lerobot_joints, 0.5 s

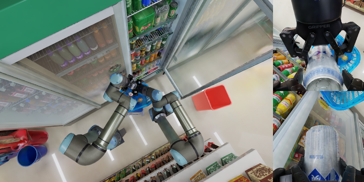R joints 84 -139 151 -147 -67 -38, 328 -103 1210, 68 33 -66, -59 78 -21, 66. L joints 30 -96 103 -113 -99 -91, 337 -84 1256, -2 -29 -96, -51 83 -24, 78. Camera 49 18 2397, 18 -10 -98, -50 -87 0
{"right_j1.pos": 84.5, "right_j2.pos": -138.7, "right_j3.pos": 150.9, "right_j4.pos": -147.1, "right_j5.pos": -67.2, "right_j6.pos": -37.7, "right_grip.pos": 75, "left_j1.pos": 30.1, "left_j2.pos": -95.5, "left_j3.pos": 103.2, "left_j4.pos": -112.9, "left_j5.pos": -99.1, "left_j6.pos": -90.8, "left_grip.pos": 89}

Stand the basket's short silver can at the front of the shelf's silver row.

{"right_j1.pos": 84.5, "right_j2.pos": -138.7, "right_j3.pos": 150.9, "right_j4.pos": -147.1, "right_j5.pos": -67.1, "right_j6.pos": -37.7, "right_grip.pos": 29, "left_j1.pos": 32.8, "left_j2.pos": -98.7, "left_j3.pos": 95.3, "left_j4.pos": -101.3, "left_j5.pos": -99.8, "left_j6.pos": -88.1, "left_grip.pos": 87}
